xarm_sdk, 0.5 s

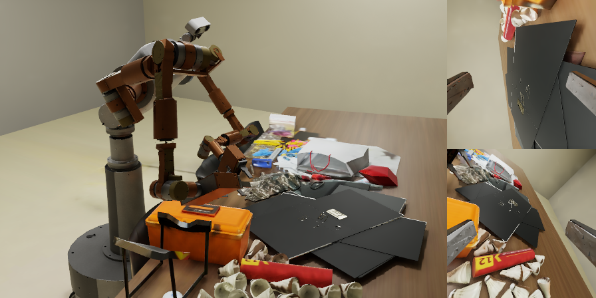R 683 -520 321, 47 83 -31, 79 -24 56, 84. L 606 -110 150, 73 -57 -38, -35 17 -92, 84. Base. Camera 1027 -1718 902, -28 90 -34, 95 30 0
right.set_servo_cartesian([683.2, -519.5, 321.4, 118.7, -50.3, 127.9])
right.set_gripper_position(848)
left.set_servo_cartesian([606.3, -109.7, 150.1, -112.6, -4.2, -126.3])
left.set_gripper_position(847)
base.move(0.0, 0.0, 0.0)

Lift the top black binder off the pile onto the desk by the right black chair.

right.set_servo_cartesian([698.3, -495.8, 319.3, 116.3, -53.0, 133.4])
left.set_servo_cartesian([605.0, -125.8, 127.7, -113.2, -2.7, -127.4])
base.move(-0.1, 0.0, 0.0)
